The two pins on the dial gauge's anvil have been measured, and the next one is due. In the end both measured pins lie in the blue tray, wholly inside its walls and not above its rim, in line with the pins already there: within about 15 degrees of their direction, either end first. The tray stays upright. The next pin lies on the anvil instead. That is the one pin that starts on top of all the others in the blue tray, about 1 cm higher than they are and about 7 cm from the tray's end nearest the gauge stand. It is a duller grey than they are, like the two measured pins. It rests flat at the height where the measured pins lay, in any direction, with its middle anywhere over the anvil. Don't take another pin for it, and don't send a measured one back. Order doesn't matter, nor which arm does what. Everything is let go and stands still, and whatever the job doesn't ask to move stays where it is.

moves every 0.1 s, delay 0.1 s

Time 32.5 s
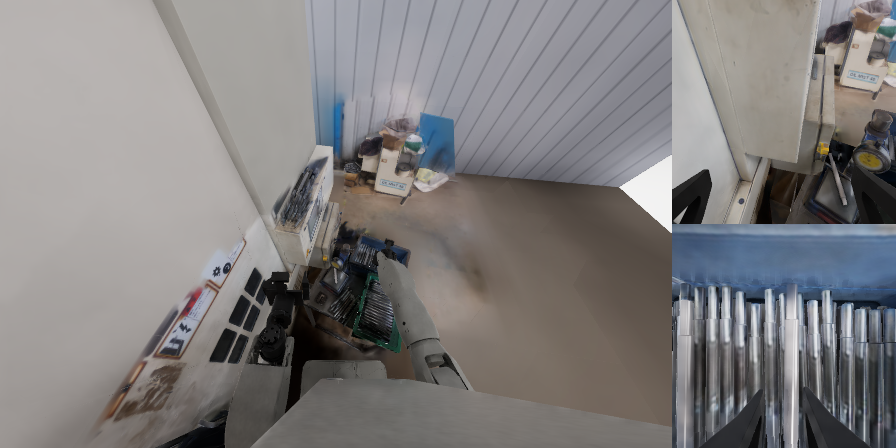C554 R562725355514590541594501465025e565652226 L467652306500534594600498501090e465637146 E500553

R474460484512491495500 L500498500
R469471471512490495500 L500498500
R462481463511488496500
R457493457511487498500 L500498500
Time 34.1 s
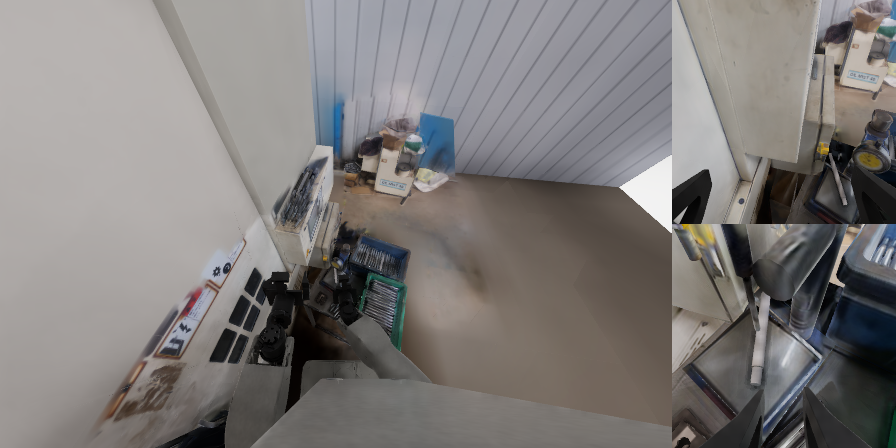C554 R510726324491558581599498512025e575654198 L467652307500534594600498501090e465637146 E500553

R482510511503497501500 L500498500
R491502510 L500498500
R498497506 L500498500
R500495503
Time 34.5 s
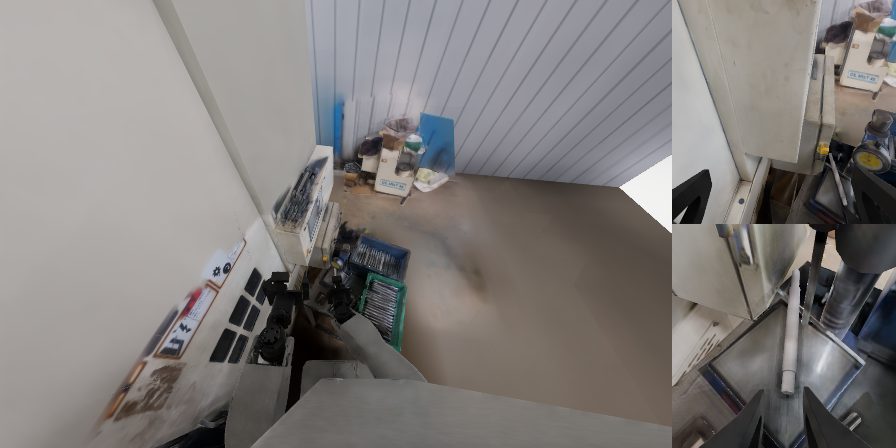C554 R503731326487556582599499516025e571654203 L467652307500534594600498501090e465637146 E500553

R500496501
R501497501 L500498500
R501497501 L500498500
R500497500
R500498500 L500498500
L500498500
L500498500
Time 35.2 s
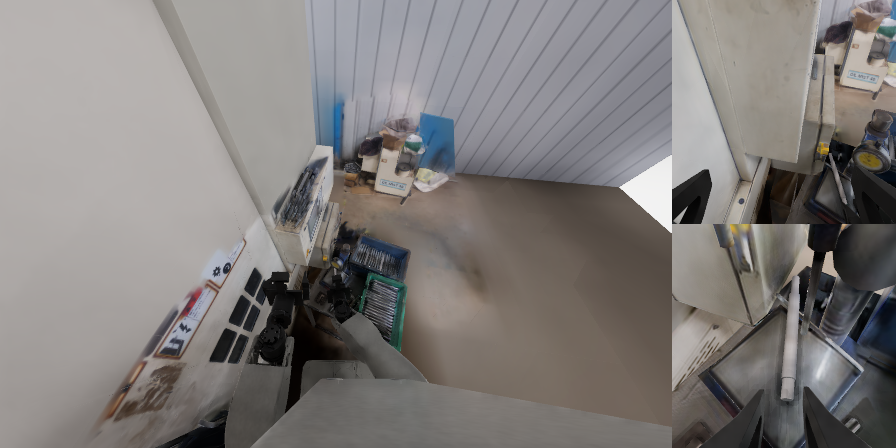C554 R503730327487555582599499516025e571654204 L467652307500534594600498501090e465637146 E500553

L500498500
R500498500 L500498500
L500498500
L500498500
R501498500 L500498500
R500498500
L500498500
L500498500
L500498500
L500498500
R500498500
L500498500
L500498500
L500498500
R500498500
R500501507501502500500 L500498500
R500504514502503500500 L500498500
R498506515 L500498500
R497501516501502501500 L500498501
R498501512 L500498500
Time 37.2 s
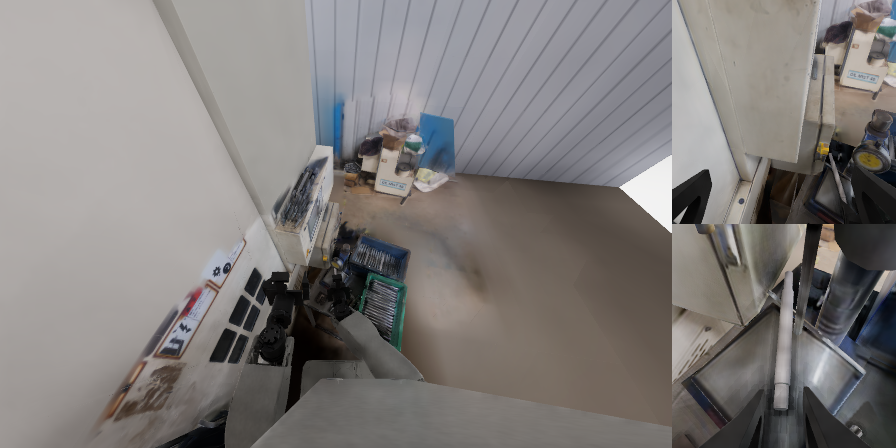C554 R504733330490554583599498513025e568654207 L467652307500534594600498501089e465637146 E500553

R497503509
R497505505
R497506504 L500498501
R497502503 L500498501
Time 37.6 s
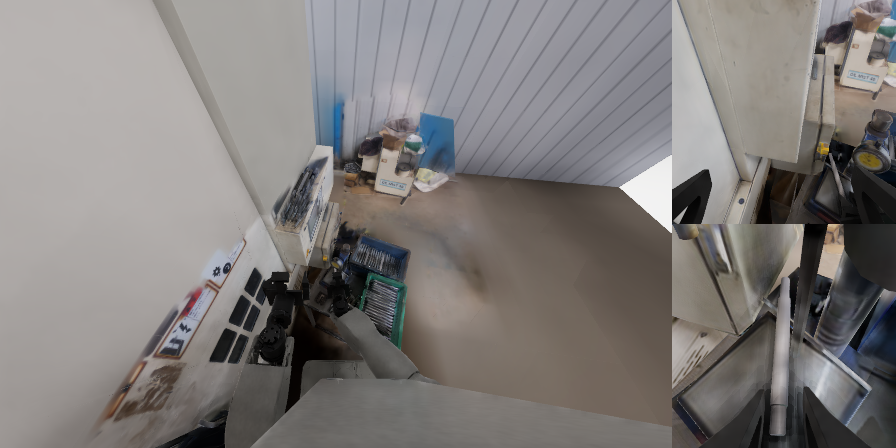C554 R504735333491554584599498512025e566654210 L467652307500534594600498501089e465637146 E500553

R497498502
R498498501 L500498500
R498499500
R498498500
R498498500
R499498500 L500498500
L500498500
L500498500
L500498500
L500498500
L500498500
hold
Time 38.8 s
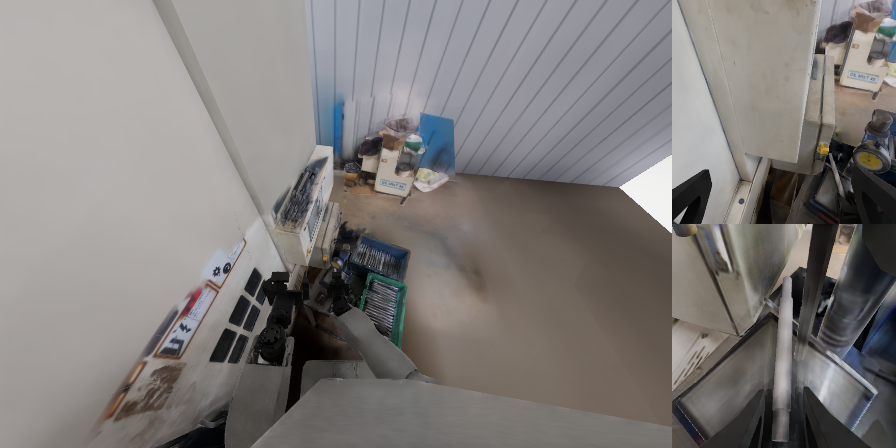C554 R504736334491554584599499512025e565654211 L467652307500534594600498501089e465637146 E500553

L500498500
L500498500
L500498500
L500498500
hold
L500498500
hold
L500498500
L500498500
L500498500
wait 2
R500499500500500500475
R500499500500500500475
R501498501500500499488 L500498500
R500498501500500500489
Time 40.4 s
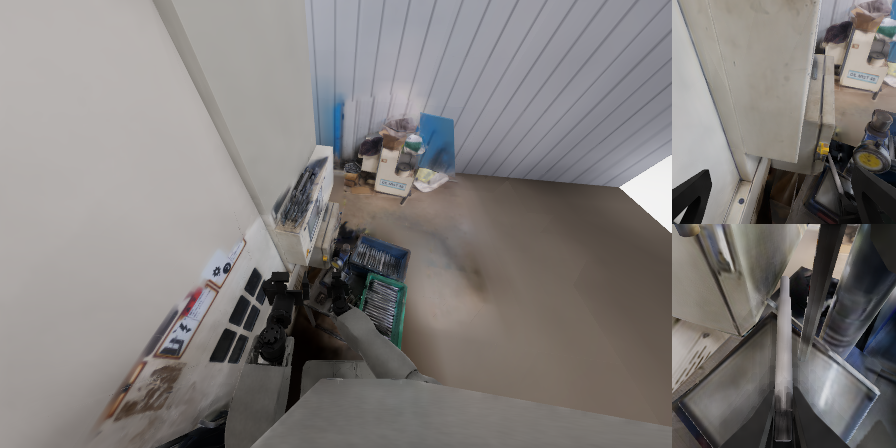C554 R503736334490554584599499512012e565654211 L467652307500534594600498501089e465637146 E500553

R501498500500500500489 L500498500
R500498500501500500489
R500498500
R500498500 L500498500
R502495494 L500498500
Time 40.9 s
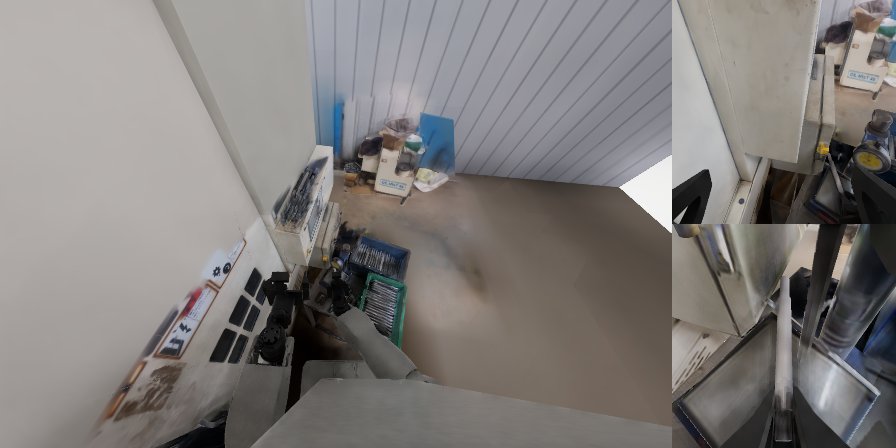C554 R503736334490554584599499512012e565654211 L467652307500534594600498501089e465637146 E500553

R503492487 L500498500
R501492490e511499493 L500498500e500498500
R503498482500500498490
R503498487e513499495 L500498500e500498500
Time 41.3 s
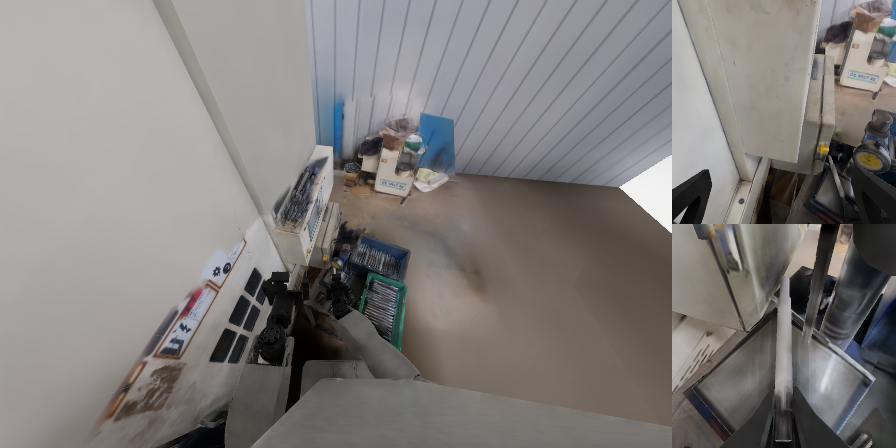C554 R503735330490554583599499512012e567654208 L467652307500534594600498501089e465637146 E500553

R504494484 L500498500
R504496489e514498496 L500498500e500498500
R498495487502496495490
R498497491502496495490e513498503 Le500498500
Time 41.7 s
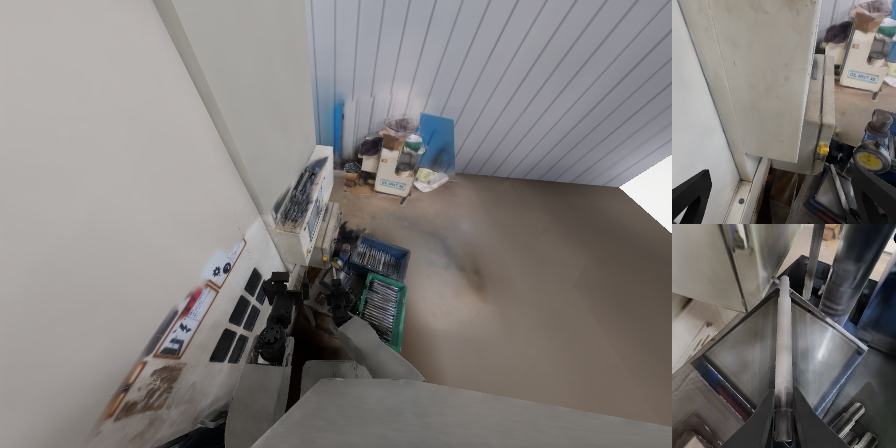C554 R503735324491555583599497513012e572654206 L467652307500534594600498501089e465637146 E500553

R497495490502494494490
R495497495502492494490
R495501497503491494490 L500498500
R498500501502495497490
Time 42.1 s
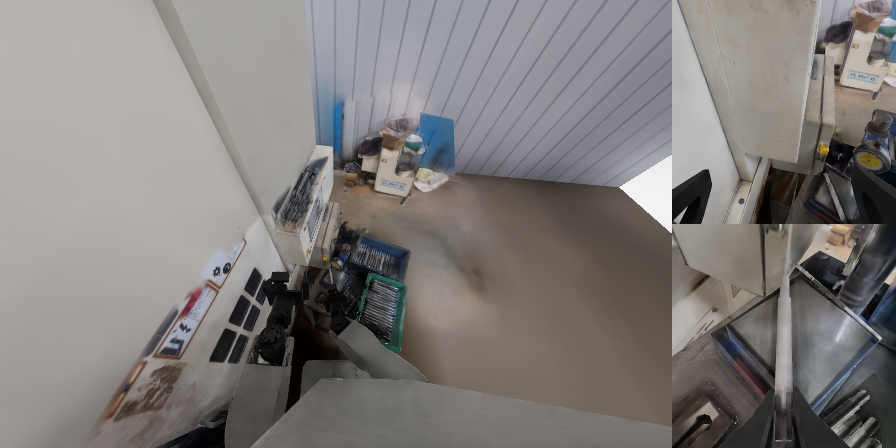C554 R501736319487554583597488522012e576654206 L467652307500534594600498501089e465637146 E500553

R500497502
R500498501 L500498500
R501498501
R501498501 L500498500
R500497501 L500498500
R501498500 L500498500
R501498500 L500498500
L500498500
L500498500
hold
L500498500
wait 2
L500498500
L500498500
L500498500
L500498500
hold
L500498500
L500498500
L500498500
L500498500
L500498500
hold
R500498500500500500515 L500498500
R500498500500500500515 L500498500
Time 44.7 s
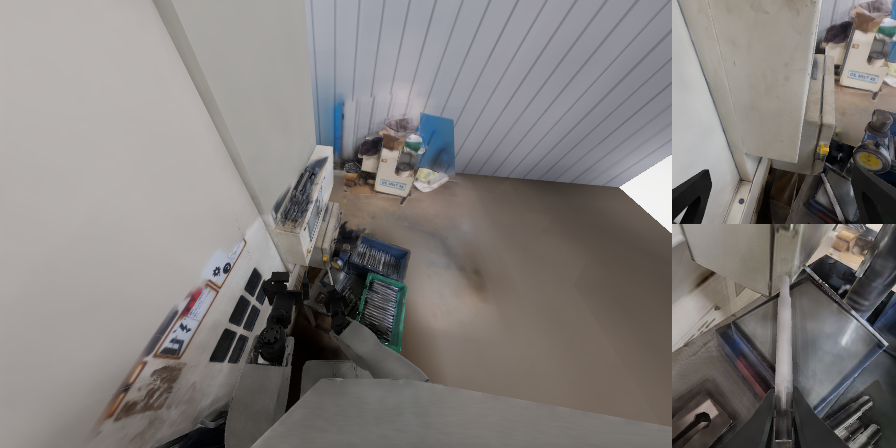C554 R500736319486554583596486525012e576654207 L467652307500534594600498501089e465637146 E500553

R500498500500500500513
L500498500
hold
L500498500
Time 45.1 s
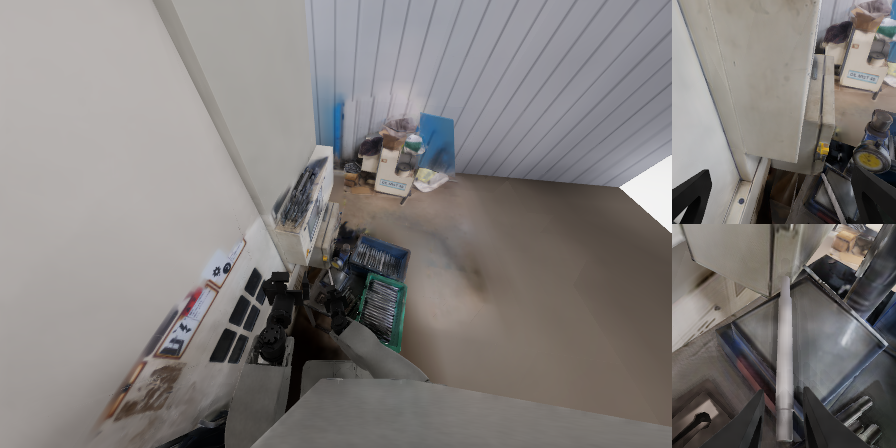C554 R500736319486553583596486525025e576654207 L467652307500534594600498501089e465637146 E500553

L500498500
R500496500496501498500
R499495500492502496500 L500498500
R497493500487503495500 L500498500
R497493501484503495500
R494491502482504495500 L500498500
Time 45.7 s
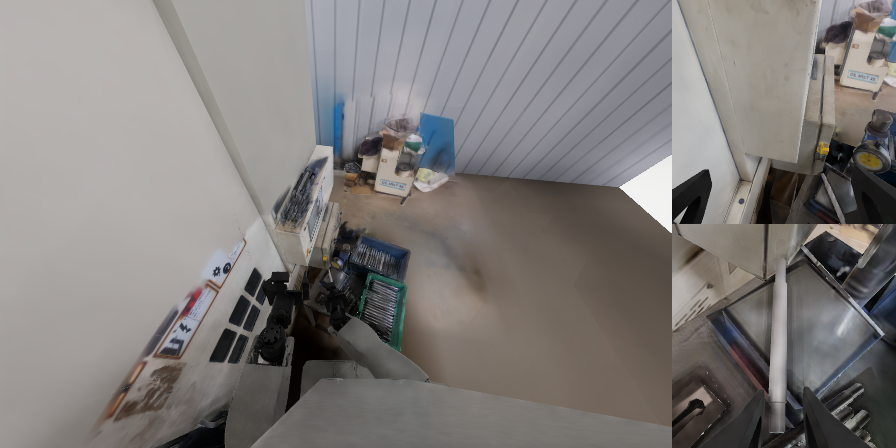C554 R502737318492566575595483525025e575654208 L467652307500534594600498501089e465637146 E500553

R493491503481504494500 L500498500
R492493504482504494500 L500498500
R491493504483504495500
R491494506485503497500 L500498500
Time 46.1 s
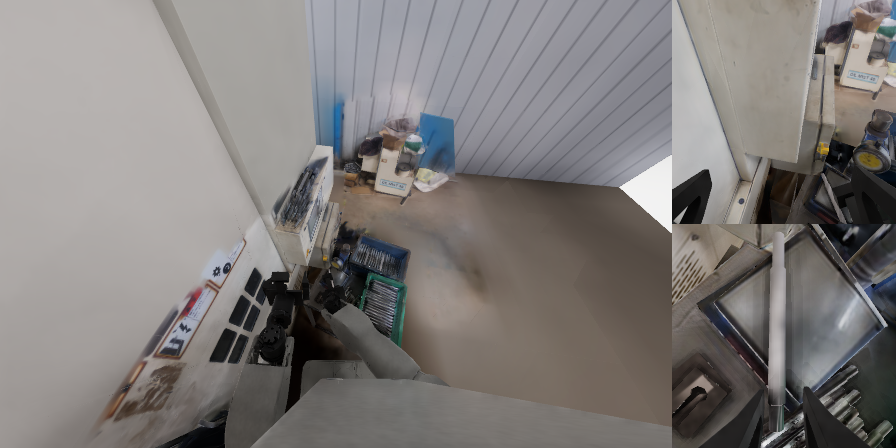C554 R501735319503584555595481525025e568654212 L467652307500534594600498501089e465637146 E500553

R492496507486503497500 L500498500
R493498511488502499500 L500498500
R492499513490502500500 L500498500
R493500512493501502500
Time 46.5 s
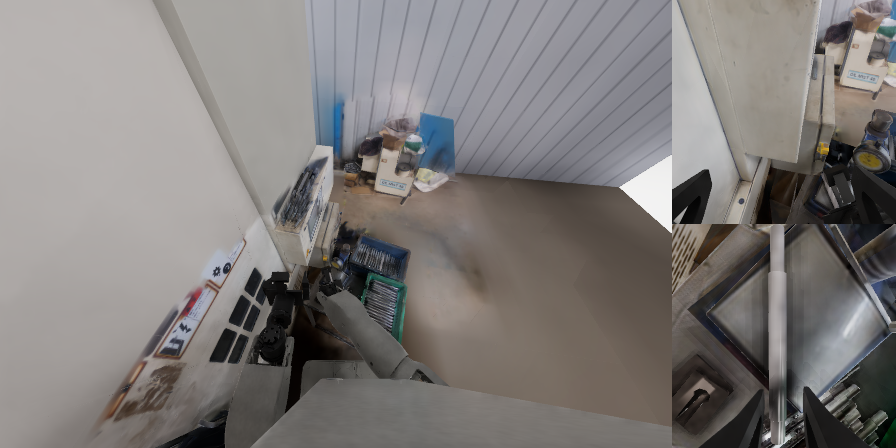C554 R500736322508592538595482525025e559653218 L467652307500534594600498501089e465637146 E500553

R494502510496501504500 L500498500
R496501505498500503500e505497512 L500498500
Re505498507 L500498500
R502499500
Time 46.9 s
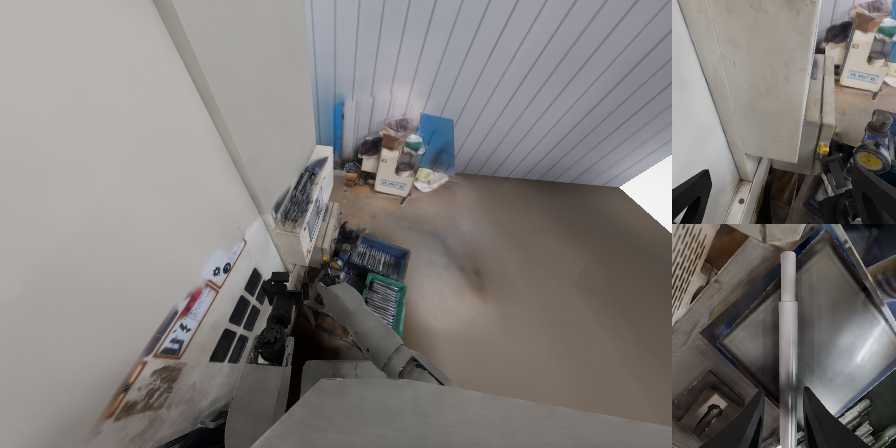C554 R498736325504594532596487525025e557652224 L467652307500534594600498501089e465637146 E500553

R503498502 L500498500
R502499500 L500498500
L500498500
L500498500
L500498500
L500498500
L500498500
R500498501 L500498500
L500498500
R500498500 L500498500
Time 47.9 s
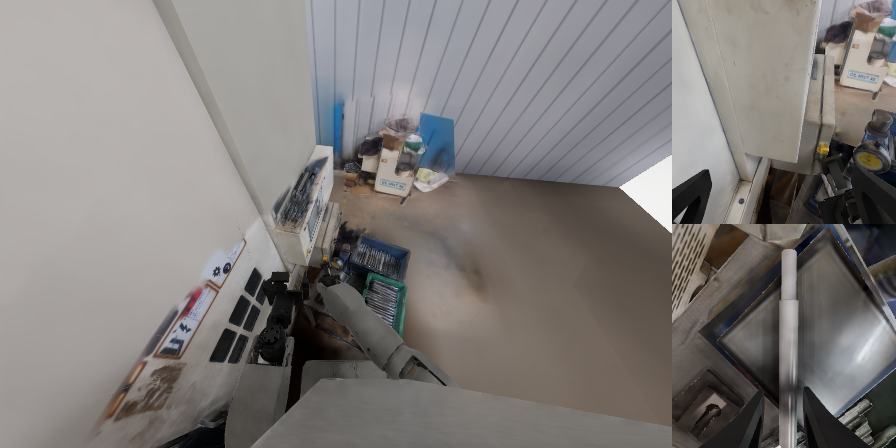C554 R498736325505594533596487525025e558652224 L467652307500534594600498501089e465637146 E500553

R499498500 L500498500
R499497500
R499497500 L500498500
R500498500 L500498500
L500498500
R500498500 L500498500
R499498500 L500498500
R499498500 L500498500
R499498500 L500498500
R500498500 L500498500
R500498500 L500498500
R499498500
R500500499
R502502499 L500498500
R502502499 L500498500
L500498500
L500498500
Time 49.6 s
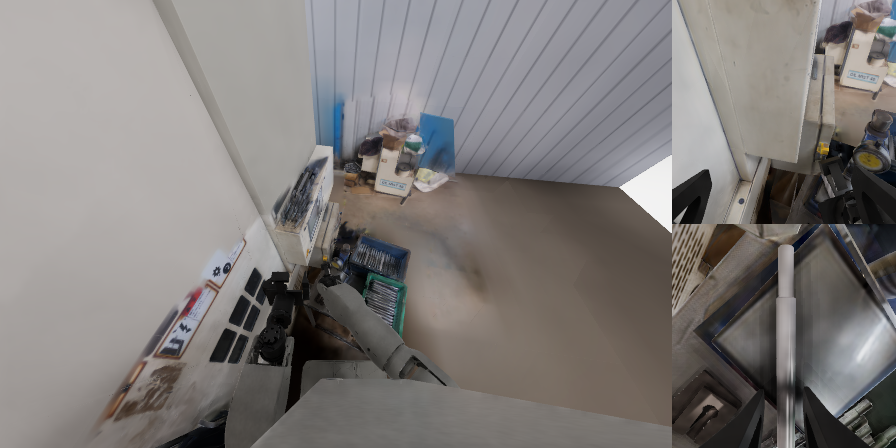C554 R499737325505594533596486525025e558652224 L467652307500534594600498501089e465637146 E500553

hold
L500498500
R501499500 L500498500
L500498500
L500498500
R500498500 L500498500
R500498500
R500498500 L500498500
R500498500 L500498500
R500498500 L500498500
R500498500 L500498500
R500498500 L500498501
R500498500 L500498500
R500498500 L500498500
R500498500
R500498500 L500498500
R500498500
R500498500
R500498500
R500498500
R500498500 L500498500
R500498500 L500498500
R500498500500500500475
R500498500500500500475
R502498501500500499488 L500498500
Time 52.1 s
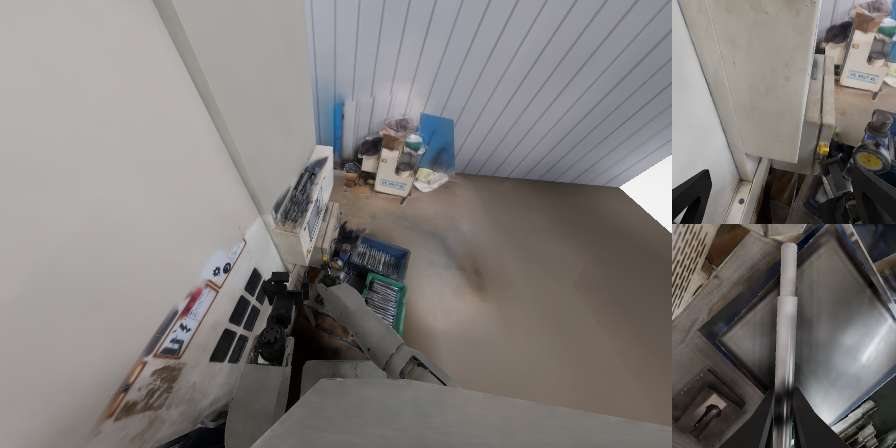C554 R498737325504595532596487525012e558652224 L467652307500534594600498501089e465637146 E500553

R501498500500500500489
R502498500500500500489
R501498500500500500489 L500498500
R501498500 L500498500
R501498500
R500494498502499500490 L500498500
R498489496504498500490 L500498501
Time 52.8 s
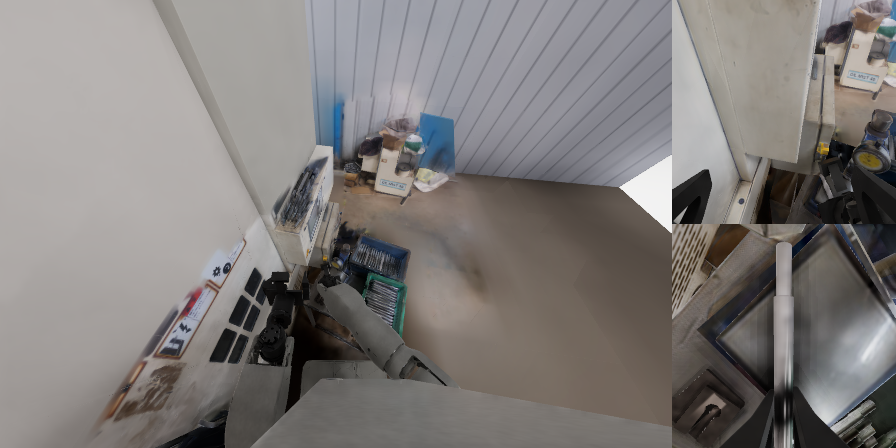C554 R498737325504594533596487525011e559652224 L467652307500534594600498501089e465637146 E500553

R494490491508497500490 L500498500
R488493486511495501490
R493486475513494504490e532504474
R502478469513494505490e544504465 L500498501
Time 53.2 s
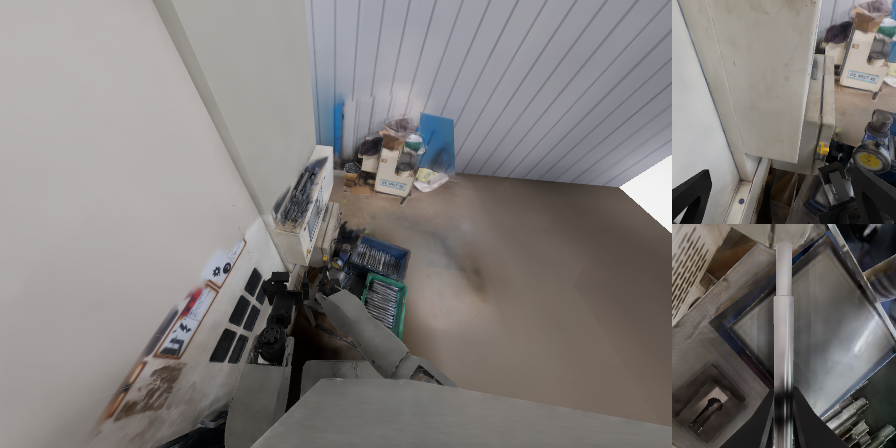C554 R497734322503589545594483528011e565653218 L467652307500534594600498501089e465637146 E500553

R520467467512496506490 L500498500
R531462466510499506490
R540460471506505506490
R546462478503510505490 L500498500
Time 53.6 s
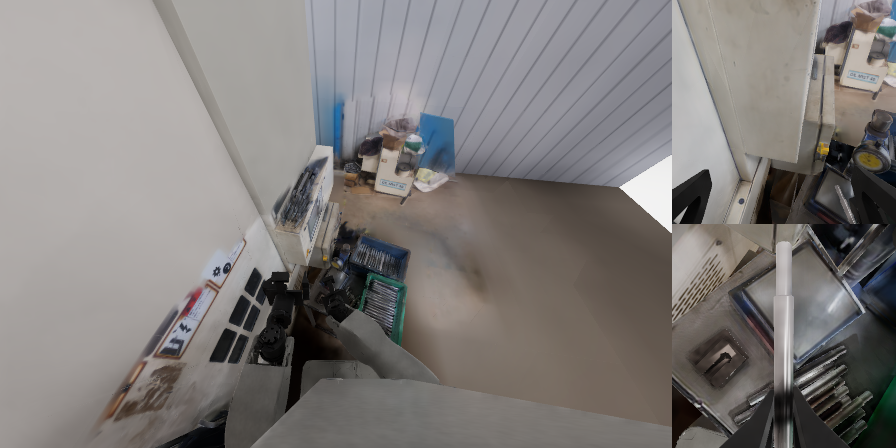C554 R504721310494581558595486529011e581654203 L467652307500534594600498501089e465637146 E500553

R547469496500516506490e502495459 L500498500
R544473511498519507490e483497469 L500498500
R533479529498519508490 L500498500
R520484541499517510490 L500498500
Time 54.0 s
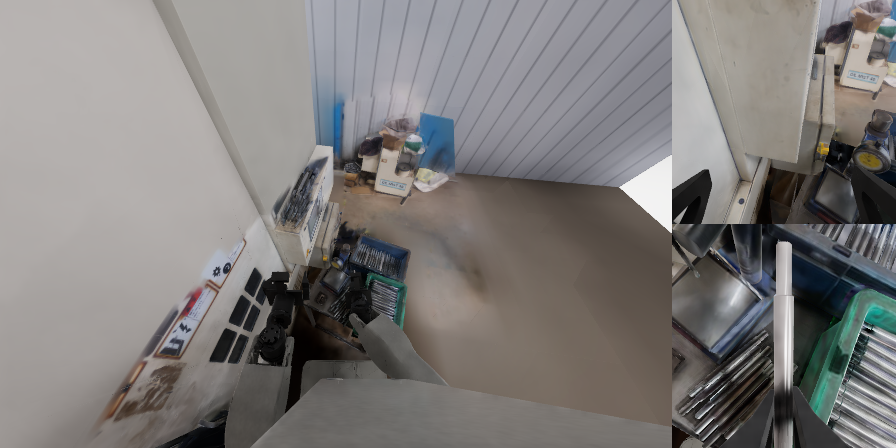C554 R528711312505581559599491505011e585653191 L467652307500534594600498501089e465637146 E500553

R517489552500515510490 L500498500
R521491557500515508490e459502532 L500498500
R523495554499514505490e461500535 L500498500
R519499548498512505490 L500498500
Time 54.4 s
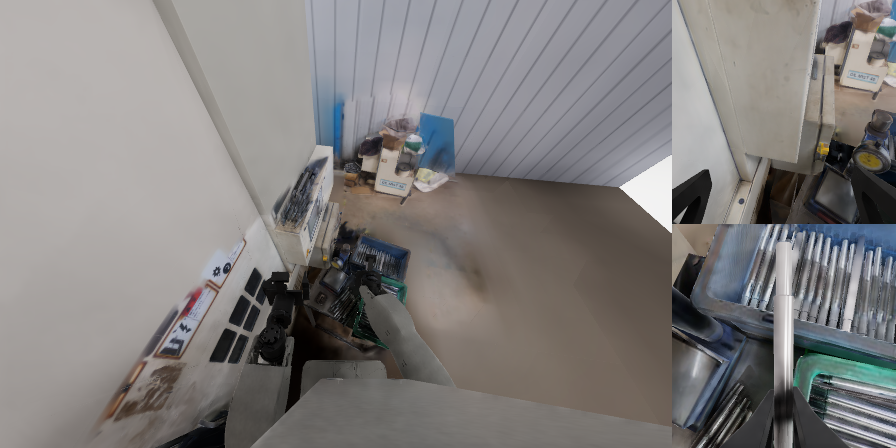C554 R541709331510582556598500482011e575654199 L467652307500534594600498501089e465637146 E500553

R513500542497509504490
R518500538497508502490 L500498500
R519501532497507501490
R515501527497505501490 L500498500
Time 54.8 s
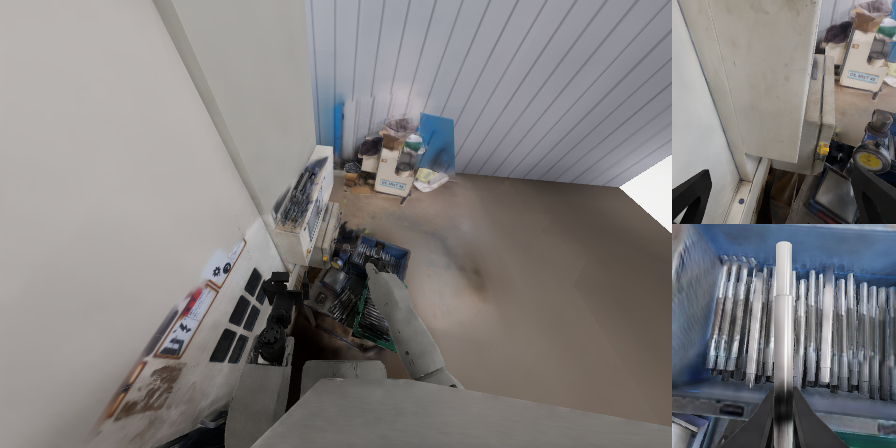C554 R551712346516585550595501469011e567654213 L467652307500534594600498501089e465637146 E500553

R509501521497504501490 L500498500
R507500518498503501490 L500498500
R499498511 L500498500
R495496505 L500498500
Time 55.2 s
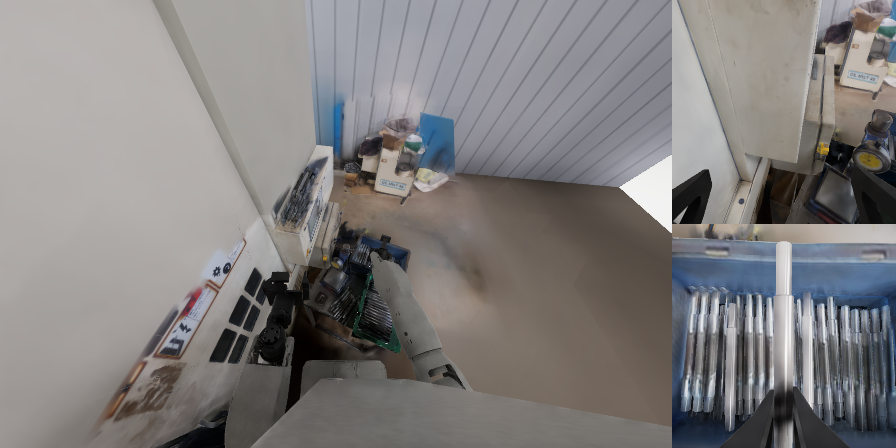C554 R557714353519587546593499463011e566653222 L467652307500534594600498501089e465637146 E500553

R493496502 L500498500
R493497501
R493497500 L500498500
R493497500 L500498500
R495497501 L500498500
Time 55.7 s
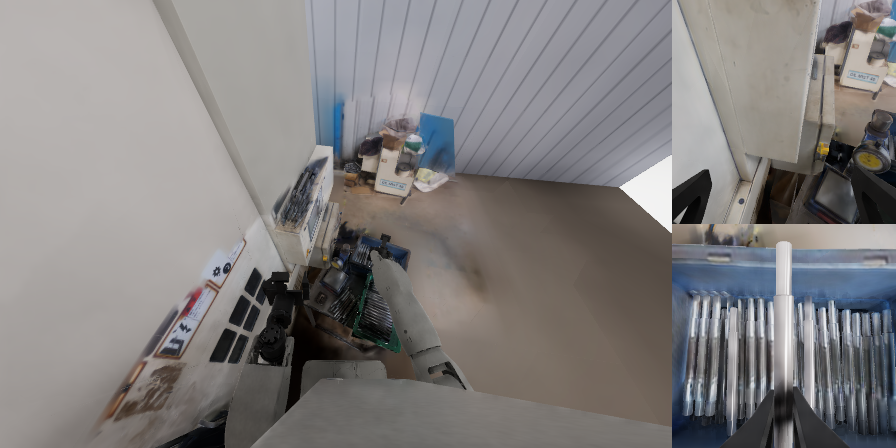C554 R557714354519587546593499463011e566653223 L467652307500534594600498501089e465637146 E500553

R497497501 L500498501
R499498500
R499498500
R499498500
R499498500
R500498500
R500498500
L500498500
L500498500
R500498500
R500498500 L500498500
R500498500 L500498500
L500498500
R500498501 L500498500
R500498500 L500498500
hold
L500498500
R500498501 L500498500
R500508500496500501490 L500498500
R499519500492500503490
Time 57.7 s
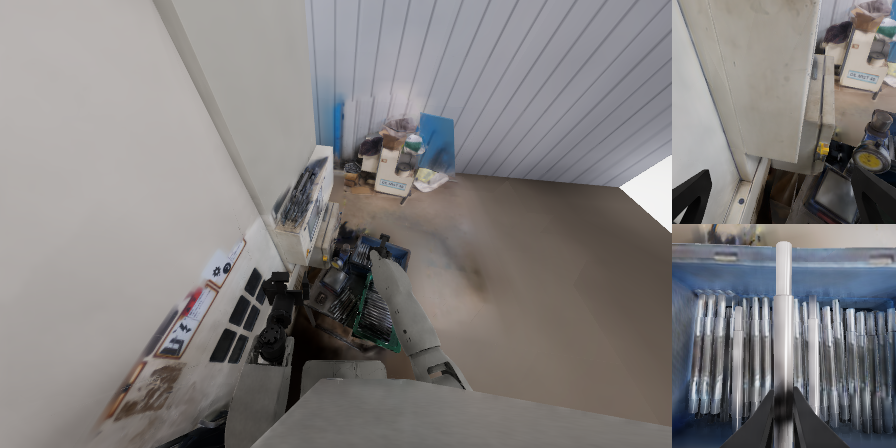C554 R556714354518587545593500463011e565652224 L467652307500534594600498501089e465637146 E500553

R499526501490500504490
R500527503489501504490
R500524503489501504490 L500498500
R498519503490500504490 L500498500
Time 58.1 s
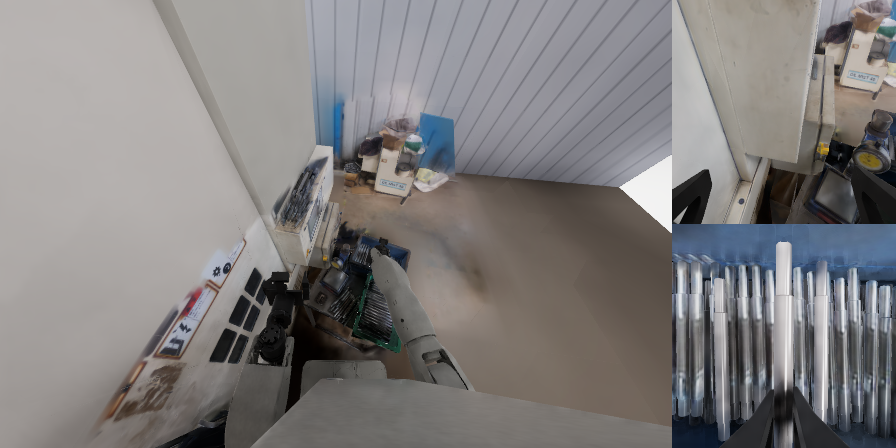C554 R556726353513594532593499463011e564651230 L467652307500534594600498501089e465637146 E500553

R498515503493500503490
R499514503495500502490e508493517 L500498500
R500511502497500501490e510495513 L500498500
R506509503
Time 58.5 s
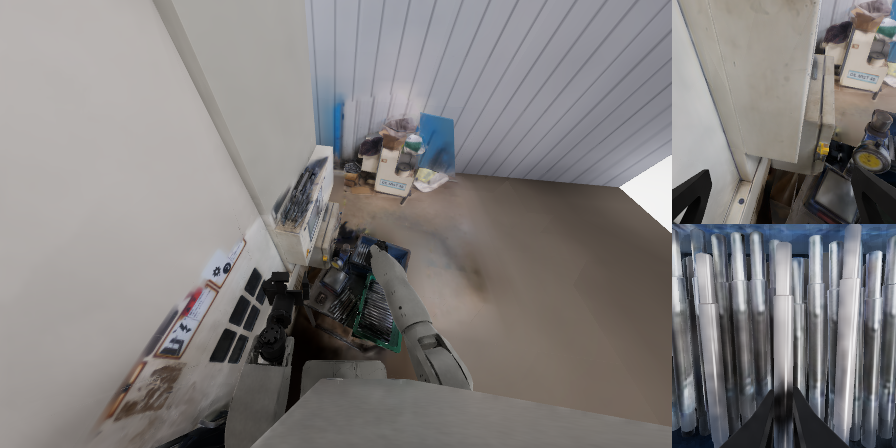C554 R553733353508597522593501463011e563649238 L467652307500534594600498501089e465637146 E500553

R509505501 L500498500
R507502499
R505501498
R504500498
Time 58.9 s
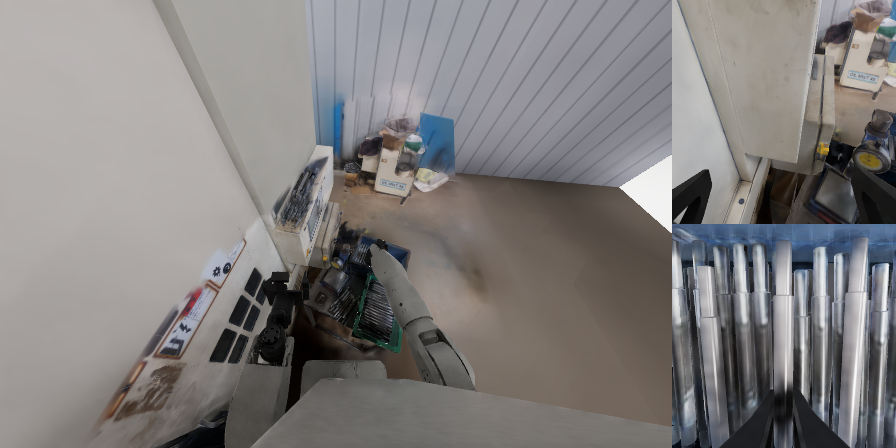C554 R554734355508597523593501463011e564648240 L467652307500534594600498501089e465637146 E500553

R504500498 L500498500
R503500499
R503500499 L500498500
R502499499 L500498500
R500498500
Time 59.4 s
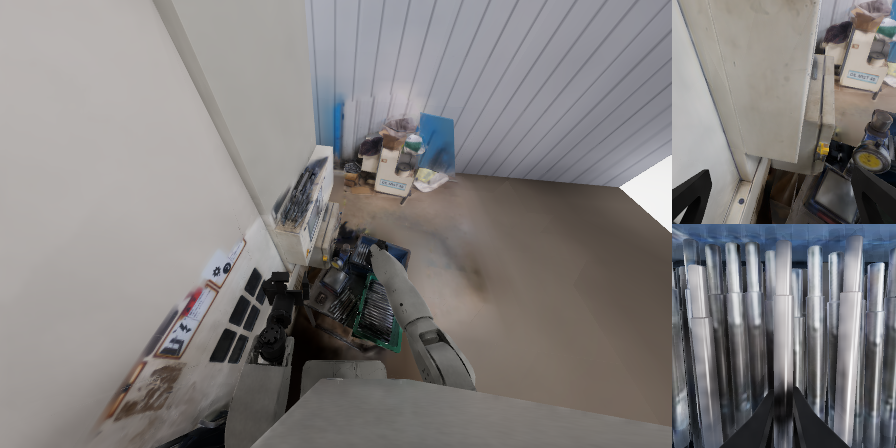C554 R555734355509597522593500463011e565648240 L467652307500534594600498501089e465637146 E500553

R500498500
R500498500
R500498500
R500498500
R500498500
R500498500
L500498500
hold
R500498500
L500498500
hold
L500498500
R500498500 L500498500
R500498500
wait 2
R500498500500500500517
R500498500500500500517
R500498500500500500514 L500498500
R500498500
